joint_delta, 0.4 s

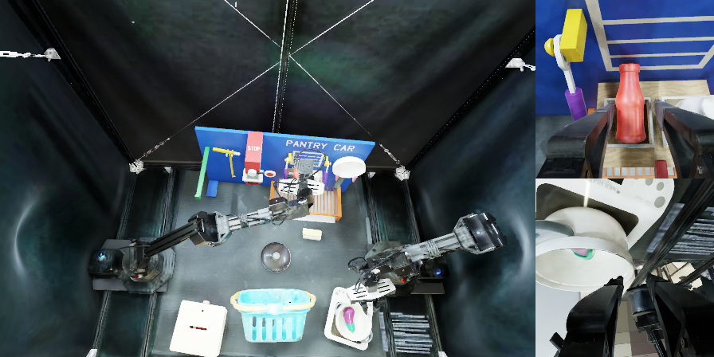R joints 14 -27 56 34 66 78, -157 -329 120, -48 -16 -86, 21 -98 6, 21. L joints 12 52 -63 52 85 -72, 293 -90 221, 81 -5 -58, -5 -100 0, 38. Camera -231 66 1244, 45 -4 -89, 1 -100 5

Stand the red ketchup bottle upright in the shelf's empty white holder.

R500500500500500500501 L502502488499504509462
